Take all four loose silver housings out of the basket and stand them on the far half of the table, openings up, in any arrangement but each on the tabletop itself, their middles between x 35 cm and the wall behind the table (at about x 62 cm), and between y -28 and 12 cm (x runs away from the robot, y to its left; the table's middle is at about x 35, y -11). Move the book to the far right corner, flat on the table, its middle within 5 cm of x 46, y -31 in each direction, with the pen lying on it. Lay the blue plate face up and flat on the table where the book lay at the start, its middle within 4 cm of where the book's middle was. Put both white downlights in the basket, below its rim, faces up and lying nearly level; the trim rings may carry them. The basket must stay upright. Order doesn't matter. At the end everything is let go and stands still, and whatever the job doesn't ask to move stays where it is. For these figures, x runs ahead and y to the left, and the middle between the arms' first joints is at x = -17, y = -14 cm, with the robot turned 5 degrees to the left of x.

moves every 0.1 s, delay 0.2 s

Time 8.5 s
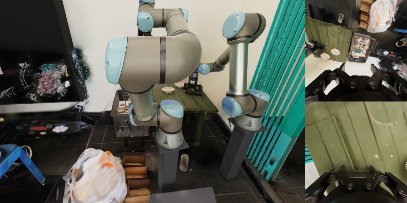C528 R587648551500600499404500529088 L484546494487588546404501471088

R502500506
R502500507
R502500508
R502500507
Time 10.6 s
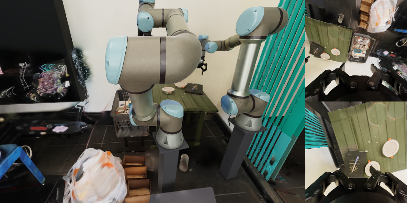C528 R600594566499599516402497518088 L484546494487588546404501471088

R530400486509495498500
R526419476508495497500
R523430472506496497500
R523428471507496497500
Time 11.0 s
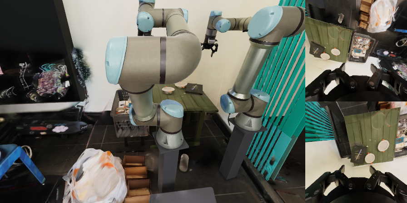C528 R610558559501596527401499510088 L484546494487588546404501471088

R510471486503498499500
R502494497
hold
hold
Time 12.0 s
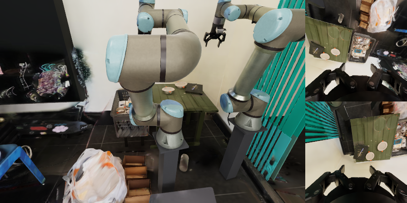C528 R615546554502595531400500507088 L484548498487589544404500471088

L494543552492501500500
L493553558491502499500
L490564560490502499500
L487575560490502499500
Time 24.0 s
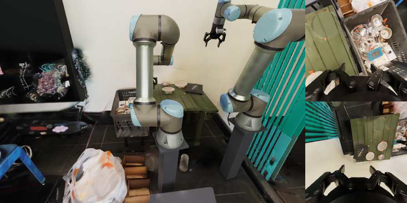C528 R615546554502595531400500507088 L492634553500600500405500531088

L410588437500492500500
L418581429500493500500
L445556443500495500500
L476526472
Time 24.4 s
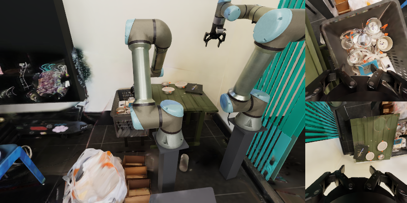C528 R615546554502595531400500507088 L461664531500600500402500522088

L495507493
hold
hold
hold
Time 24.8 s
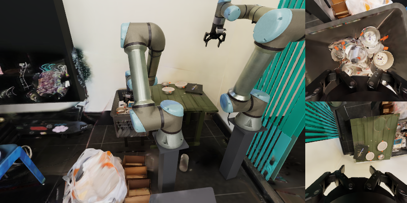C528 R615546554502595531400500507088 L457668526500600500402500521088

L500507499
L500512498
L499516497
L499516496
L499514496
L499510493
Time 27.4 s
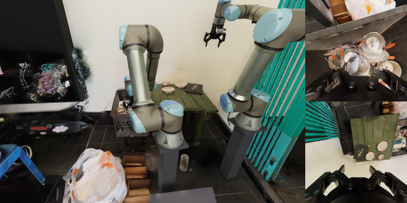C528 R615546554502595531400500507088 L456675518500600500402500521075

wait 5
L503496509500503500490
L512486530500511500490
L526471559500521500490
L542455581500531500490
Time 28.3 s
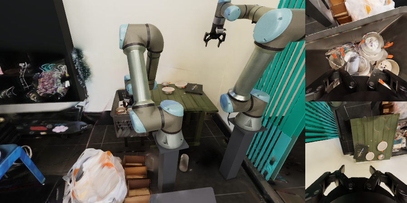C528 R615546554502595531400500507088 L457673522500600500403500525075

L557443590500536500490
L567435586500538500490
L569435574500536500490
L561443555500530500490
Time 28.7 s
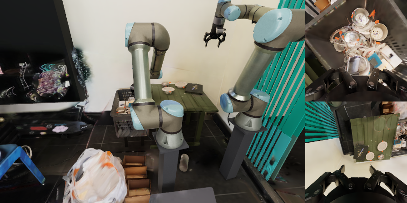C528 R615546554502595531400500507088 L476653553500600500422500563075

L542462533500519500490
L519482514500508500490
L504496503
hold
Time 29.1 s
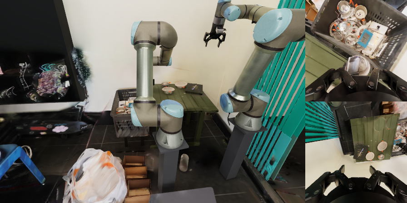C528 R615546554502595531400500507088 L493638568500600500443500582075

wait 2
L509502514500506500490
L530506544500519500490
L551512569500530500490
L549513562500528500490
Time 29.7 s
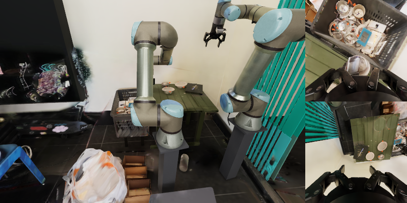C528 R615546554502595531400500507088 L496638574500600500450500587075

L527509531499515500490
L507505507499504500490
L500503499
L500503499
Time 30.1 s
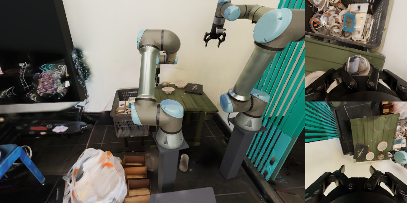C528 R615546554502595531400500507088 L509640590500600500472500596075

L500503499
L500502499
hold
hold
L500507500
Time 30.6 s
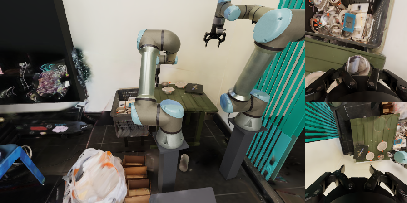C528 R615546554502595531400500507088 L509641589500600500472500596075

L500513500
L500516500
L500512500
L500509500
L500504500500500500514
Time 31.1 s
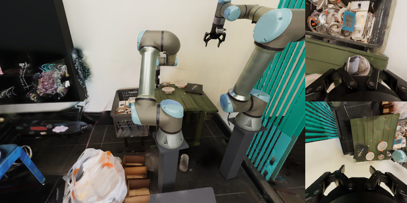C528 R615546554502595531400500507088 L509645589500600500472500596075

L500502499500500500513
L500500499500500500513
L500500500500500500508
L500493500
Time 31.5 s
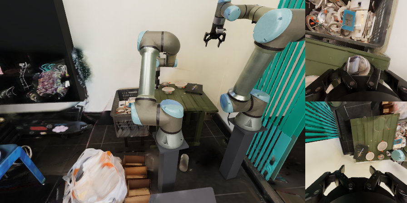C528 R615546554502595531400500507088 L509647589500600500472500596088

L500487500
L500482500
L500481501
L500481501
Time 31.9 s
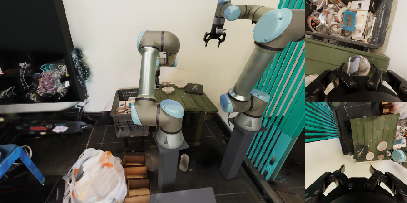C528 R615546554502595531400500507088 L509643589500600499472501596088

L500481500
L500481501
L500482500
L500488501
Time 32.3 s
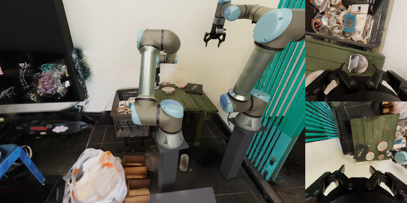C528 R615546554502595531400500507088 L509637589500600499472501596088

L500494500
L500498500
hold
hold
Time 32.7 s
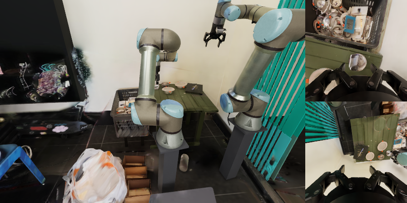C528 R615546554502595531400500507088 L509635589500600499472501596088

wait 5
L492499495500499501500
L478497484500498502500
L473497479499497502500
L482498486
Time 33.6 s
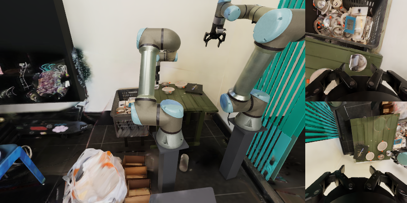C528 R615546554502595531400500507088 L506635587499600500471500596088

L495499496
hold
hold
hold
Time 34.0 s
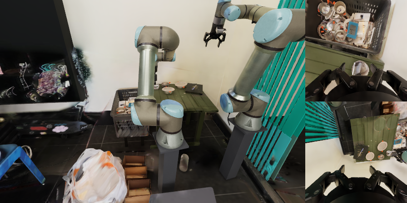C528 R615546554502595531400500507088 L501634584498600499470501595088

hold
L482509494500498501500
L439533475499494504500
L387563443498488507500
L412550452498491505500
L404556432498489505500
L399559411497488506500
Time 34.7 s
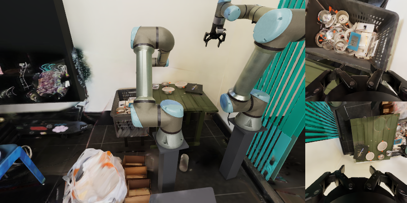C528 R615546554502595531400500507088 L472650569492600497459500591088

L413552419496489506500
L439537429496491504500
L461526449498494503500
L467522456498495502500
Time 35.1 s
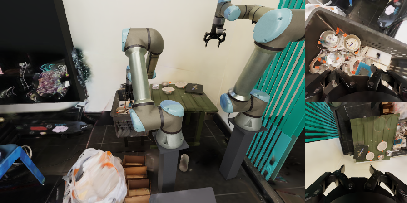C528 R615546554502595531400500507088 L442667540486599492447500585088

L493507489
L500502499
L501502499
L501502499
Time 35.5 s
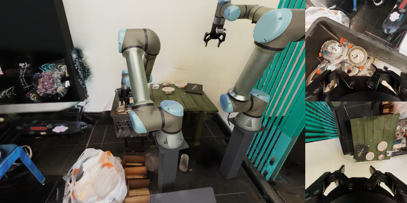C528 R615546554502595531400500507088 L437670534485598491445500584088

L501502499
L500502499
hold
hold
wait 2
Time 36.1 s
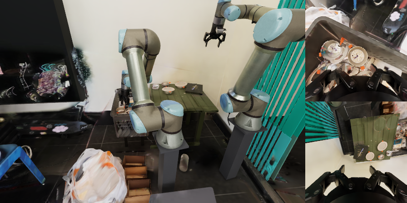C528 R615546554502595531400500507088 L437671533486598490445500584088

L498506499
L497511498
L495515498
L496511498
L494508497
L493505496
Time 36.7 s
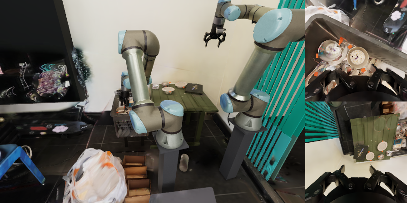C528 R615546554502595531400500507088 L435675532486598490445501584088

L491506495
L492506495
L492505495
L493504496
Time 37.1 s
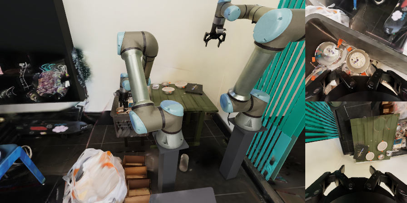C528 R615546554502595531400500507088 L433677531486598490445501584088

L494504496
L496503498
L496502498
L496502498
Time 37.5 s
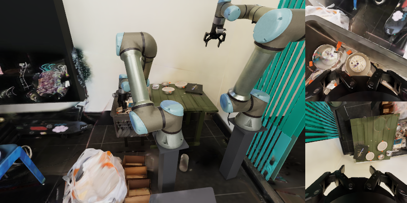C528 R615546554502595531400500507088 L431678529486598490445500584088

L496502499
L498501500500500500460
L499500501500500500460
L500499501500500500460
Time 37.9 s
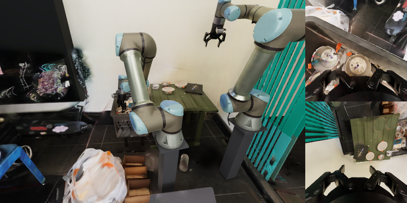C528 R615546554502595531400500507088 L430679529486598490445501584086

L500499500501500500460
L500493500501500500460
L500487500500500500460
L499483501
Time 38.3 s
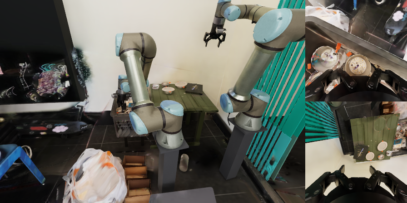C528 R615546554502595531400500507088 L430679529486599491445500584083

L499487501
L500493502
L500497501
hold
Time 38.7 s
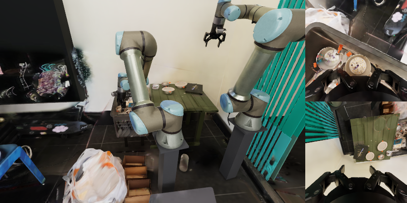C528 R615546554502595531400500507088 L430674529486598490445501584083

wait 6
L507496506
L527483523
L558464546501500500490
L592445563
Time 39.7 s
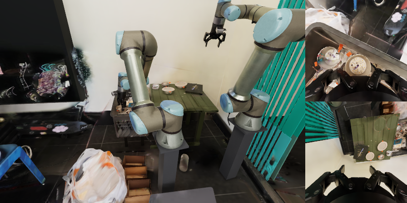C528 R615546554502595531400500507088 L433672531486598490445501584083

L621430566502499499490
L584451541
L597445533
L619434524
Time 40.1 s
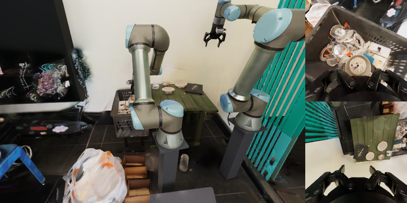C528 R615546554502595531400500507088 L471650553487599491444500583083

L607440522
L603441505500499500490
L612435491
L599443492
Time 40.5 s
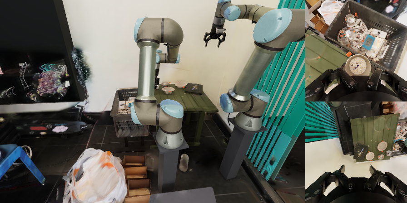C528 R615546554502595531400500507088 L503632559486599491444500583083

L582449482500499500490
L577451475
L588442468499499501490
L551465477
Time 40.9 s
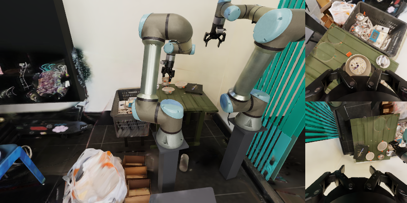C528 R615546554502595531400500507088 L541609553486599491443500582083

L522485490
L505497498
hold
hold
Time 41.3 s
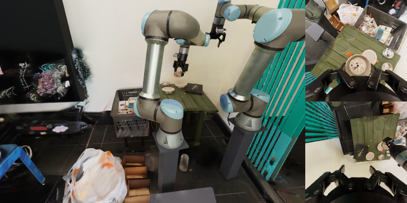C528 R615546554502595531400500507087 L554600547485598490443500582083

hold
L504512507
L512540523
L521576540
L524600547
L521601540
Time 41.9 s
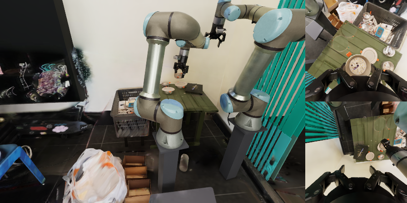C528 R615546554502595531400500507087 L558612554486598490443500582083

L513575526
L506536511
L502510503
hold
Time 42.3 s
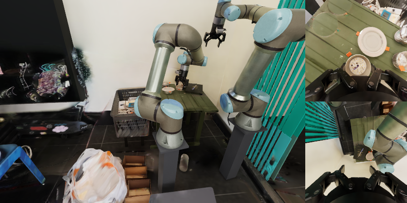C528 R615546554502595531400500507087 L564641565485598490443500582083

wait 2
L500505500
L500509500
L500512500
L500512500
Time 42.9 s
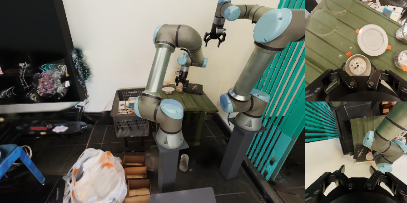C528 R615546554502595531400500507087 L564642565486598490443500582083

L500509499
L499507499
L499507499
L500505500500500500514
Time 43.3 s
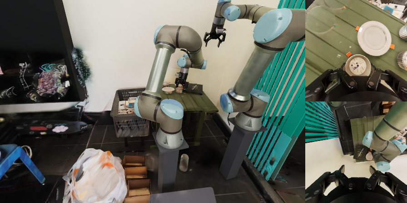C528 R615546554502595531400500507087 L564645565486598490443500582083

L500503499500500500505
L500501500500500500505
hold
L500494500
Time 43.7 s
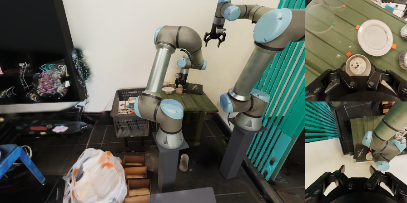C528 R615546554502595531400500507087 L564646565486598490443500582088

L500489500
L500483500
L500482500
L500488500
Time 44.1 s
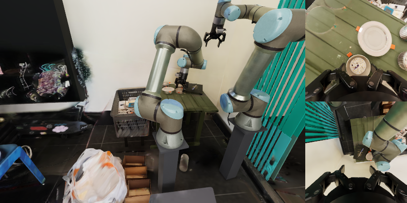C528 R615546554502595531400500507087 L564644565486598490443500582088

L500494500
hold
hold
hold
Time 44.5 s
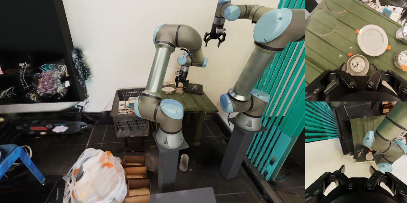C528 R615546554502595531400500507087 L564641565486598490443500582088

L476481494500497500500
L425445475500491500500
L382416451500486500500
L414440461500490500500
L444463469500494500500
L479489487
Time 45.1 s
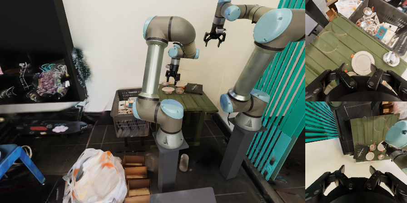C528 R615546554502595531400500507087 L533618552487598488432500574088

L484490490
hold
hold
hold
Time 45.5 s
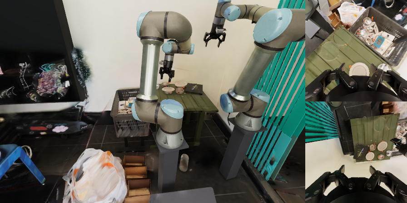C528 R615546554502595531400500507087 L528615549487598488431500573088

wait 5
L489507501500499500500
L461526501500496500500
L421552498500491500500
L386574486500488500500
L365585467500485500500
L410556472500491500500
